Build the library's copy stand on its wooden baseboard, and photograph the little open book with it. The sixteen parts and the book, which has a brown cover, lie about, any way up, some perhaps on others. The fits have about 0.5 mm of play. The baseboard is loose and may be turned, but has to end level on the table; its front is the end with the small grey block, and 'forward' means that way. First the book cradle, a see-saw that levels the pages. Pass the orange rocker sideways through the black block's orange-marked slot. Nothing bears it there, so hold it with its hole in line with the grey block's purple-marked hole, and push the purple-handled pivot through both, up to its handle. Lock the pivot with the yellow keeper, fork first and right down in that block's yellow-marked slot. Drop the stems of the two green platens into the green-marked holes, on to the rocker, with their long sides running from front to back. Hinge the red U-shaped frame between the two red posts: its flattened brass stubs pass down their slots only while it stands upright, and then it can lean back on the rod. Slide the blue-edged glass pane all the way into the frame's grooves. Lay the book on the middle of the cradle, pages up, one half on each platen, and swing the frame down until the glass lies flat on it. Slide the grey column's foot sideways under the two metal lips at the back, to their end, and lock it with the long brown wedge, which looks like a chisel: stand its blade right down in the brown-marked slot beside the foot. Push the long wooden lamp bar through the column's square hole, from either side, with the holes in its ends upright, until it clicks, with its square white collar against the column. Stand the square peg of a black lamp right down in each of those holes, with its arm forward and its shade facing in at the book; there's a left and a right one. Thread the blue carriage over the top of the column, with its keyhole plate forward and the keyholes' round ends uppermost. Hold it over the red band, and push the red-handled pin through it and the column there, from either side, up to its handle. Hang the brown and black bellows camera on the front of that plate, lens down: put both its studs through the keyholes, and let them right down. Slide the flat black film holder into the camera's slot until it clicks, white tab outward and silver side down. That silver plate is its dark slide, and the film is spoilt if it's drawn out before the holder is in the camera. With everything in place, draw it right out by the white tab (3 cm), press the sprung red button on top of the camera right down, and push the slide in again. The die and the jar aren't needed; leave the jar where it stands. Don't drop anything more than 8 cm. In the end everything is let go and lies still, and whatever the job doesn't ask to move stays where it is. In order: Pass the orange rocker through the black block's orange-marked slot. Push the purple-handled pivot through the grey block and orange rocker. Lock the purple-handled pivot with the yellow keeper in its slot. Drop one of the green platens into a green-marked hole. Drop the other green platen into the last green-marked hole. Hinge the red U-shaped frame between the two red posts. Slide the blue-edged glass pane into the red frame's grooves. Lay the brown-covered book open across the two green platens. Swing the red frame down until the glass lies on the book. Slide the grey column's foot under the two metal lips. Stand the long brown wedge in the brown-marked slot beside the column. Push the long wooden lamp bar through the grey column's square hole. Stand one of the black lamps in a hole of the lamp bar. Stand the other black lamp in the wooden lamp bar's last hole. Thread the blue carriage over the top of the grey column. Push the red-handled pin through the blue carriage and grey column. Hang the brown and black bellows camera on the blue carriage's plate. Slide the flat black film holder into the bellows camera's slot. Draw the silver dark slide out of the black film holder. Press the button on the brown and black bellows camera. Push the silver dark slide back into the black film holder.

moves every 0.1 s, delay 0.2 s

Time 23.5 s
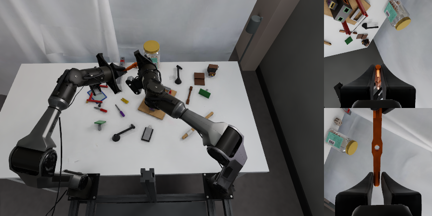C559 R486645396481529594455412518018 L466655386560552561456458579009

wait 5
R502498493
R503495486
R505496476498501502500
R506500470497502502500
R506504479497503502500 L488503496501499504492
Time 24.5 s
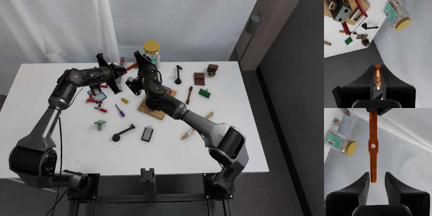C559 R485643393480528594456412517025 L466655386560552561456457579009

R506506490497503500500 L478507492501497508492
R505506498498502499500 L467511488502497513492
R505505500 L462515485502497517492
R504505500 L464516485502497517492
R504506500 L467515482503501520492
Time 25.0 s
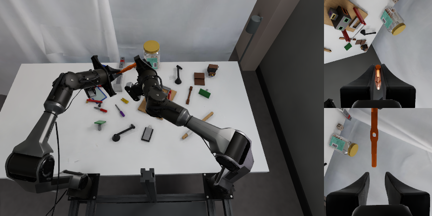C559 R486642386479529593459411518025 L459656383553554565456452576009

R504505500 L469514480504504522492
R503503500 L474511480505507524492
L478509480506509524492
L483507481506511524492
L486506482506512523492
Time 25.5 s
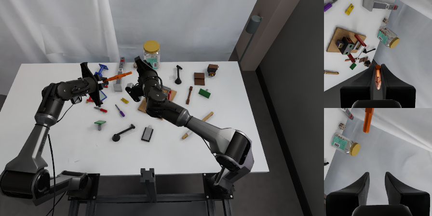C559 R486643386480530593458412520025 L446660376539561569472437572009

R493513501495502506500 L488506483505513523492
R487526501489504512500 L488505484505514523492
R482536503485506516500 L489504484505514523492
R479542504483507518500 L491504484505514523492
R478542504483507518500 L491504485505514522492
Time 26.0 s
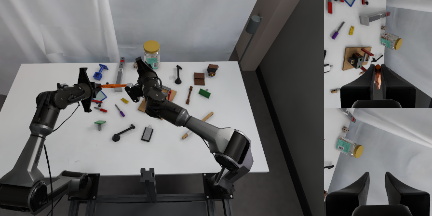C559 R486647386481535592465410527025 L440660370531564570504426567009

R478540503483508518500 L493503486505515522492
R479539502483508518500 L494503486505515522492
R480539501483509518500 L494502486505516522492
R480539500483510518500 L494502486504516522492
R480539499483511518500 L495502487504516522492
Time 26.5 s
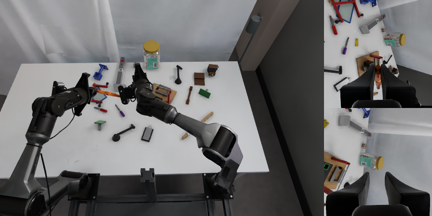C559 R478664386480552583490414551025 L436659365526565571536425555009

R480539499483511517500 L496502487504516522492
R481539498483512516500 L496502487505516522492
R481538497484512516500 L496502488505516522492
R481538496484513516500 L497502488505516521492
R481538496484513515500 L498502489504516521492
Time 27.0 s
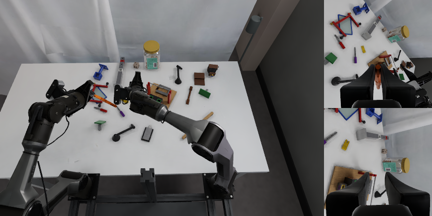C559 R471680385479566572517429569025 L434658361523565572566435538009

R481537495484513515500 L499501489504517521492
R482537495483514515500 L500501489504517521492
R482536494483515515500 L501501489505517520492
R482535494484515514500 L502501490505517520492
R482535493484515513500 L503501490505518520492
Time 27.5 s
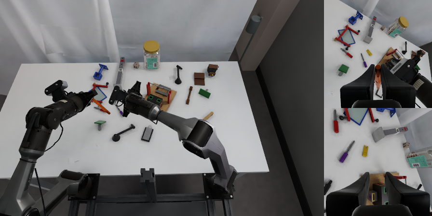C559 R465695382478577560542452577025 L434656357522565573587453516009

R482535492484516513500 L503500491505518519492
R483535492484516513500 L503500491505518519492
R484534492484517512500 L504500490505518519492
R484531492485516511500 L505501490505517518492
R487522495489511508500 L503502493503512513492
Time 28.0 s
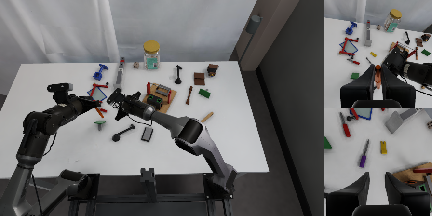C559 R460710377477586546565478573025 L435654354523563574596475490009

R489519497491509507500 L502503494502510511492
R491517499493508506500 L501503495502509511492
R491516500494508505500 L502502495502509510492
R491514500495507505500 L501503495502508509492
R491511501496505504500 L501503496501506508492
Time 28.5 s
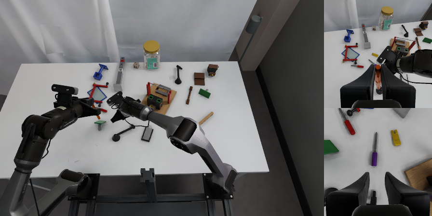C559 R456719374475590537577495564025 L437653352526562574596491474009

R492510502498503503500 L500503497500504506492
R493509505499502503500 L500503498499502504492
R494510506 L499503499499501503492
R493510507 L499503499
R493507506 L499503499
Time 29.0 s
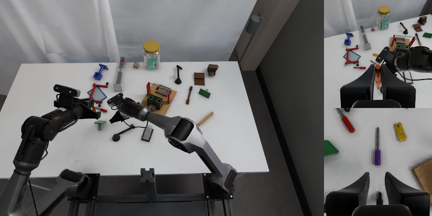C559 R455723373475591534580500560025 L437653351526562574595498468009

R493504505 L499503499
R494501505 L500502499
R494500504
R494501504
R494501504
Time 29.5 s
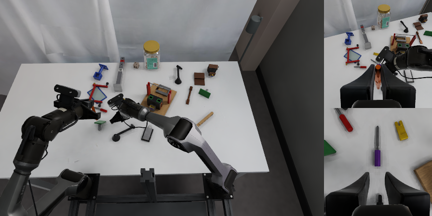C559 R455725374475591533580500559025 L437653350526563574595500467009

R495501504
R498501502
hold
hold
hold
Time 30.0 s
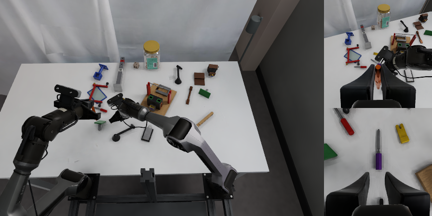C559 R453725375474590534581501559025 L437653350526563574594500467009

hold
R500498503502500501509
R500496506503500502509
R501496505503500502505
R503497504
R503497502
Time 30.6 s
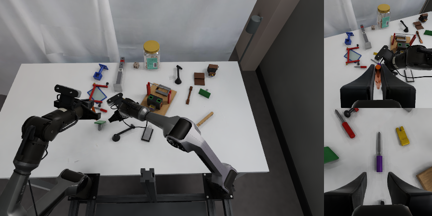C559 R452725376472589535581502559033 L437653350526563574594500467009

R502495502
R502495501
R502495501
R502496501
R501497500
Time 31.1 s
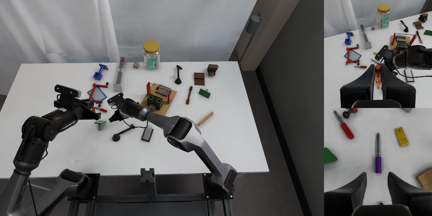C559 R453725376471589536581502559034 L437653350526563574594500467009

hold
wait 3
R498508502499500499500
R496516504498500498500
R496516504
R497519504498500498500
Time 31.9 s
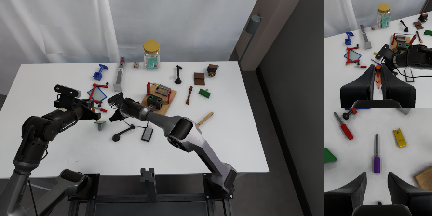C559 R453725377471588537581501559034 L437653350526563574594500467009

R498518504498500498500
R498517504
R498514504
R498513503
R498512504
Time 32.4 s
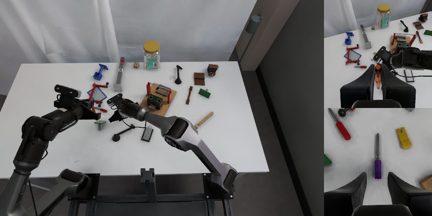C559 R451730379472589537581501559034 L437653350526563574594500467009

R497512504
R497512504
R497511503
R498509502
R498506502
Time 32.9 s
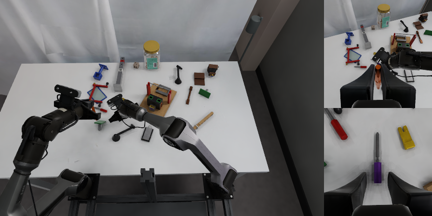C559 R451733380473589536581501559034 L437653350526563574594500467009

R499505501
R499504501
R499504501
R499504501
R499504500
R499503500
hold
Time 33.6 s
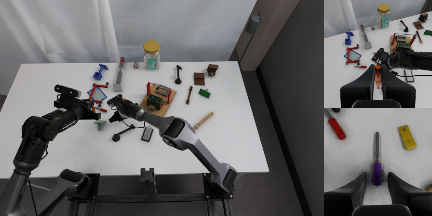C559 R450735380473589536581501559034 L437653350526563574594500467009

hold
hold
hold
R501500500499500500465
R500500500499500500465
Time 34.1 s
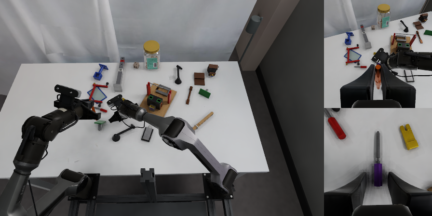C559 R450735380473589536581501559034 L437653350526563574594500467009

R501500500500500500481
R501501499500500500488
R501501499500500499488
R501500499500500499488
hold
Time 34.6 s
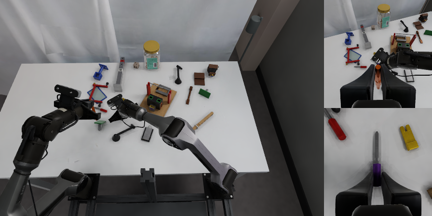C559 R450735381472589535581502559012 L437653350526563574594500467009

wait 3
R500492500
R500484501500500501490
R499472501
R497462501
R486464490499500509490
R476471478497500516490
R478482479496500515490
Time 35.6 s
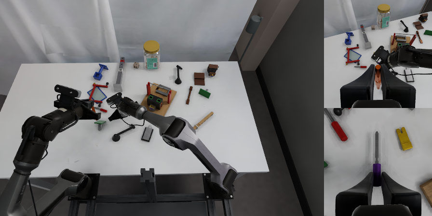C559 R451730380474590535581501559012 L437653350526563574594500467009

R476490476495502518490
R475492474494504521490
R475489473494507524490
R477486474494508525490
R481483476495510525490
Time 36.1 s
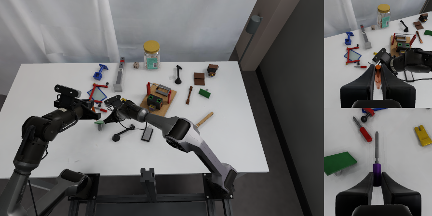C559 R444726371457585530580521556013 L437653350526563574594500467009

R486482479495512525490
R493481484496514524490
R498481488496515523490
R504481492497516521490
R509481495499517520490
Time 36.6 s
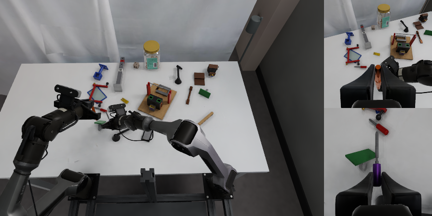C559 R440723361439573531578548541013 L437653350526563574594500467009

R517482499500519519490 L503508507497499497492
R522483502500520519490 L506516514494497494492
R527484505500521517490 L509523522491495490492
R530485507501520515490 L511529529488494486492
R524486507502516511490 L509524525490494487492
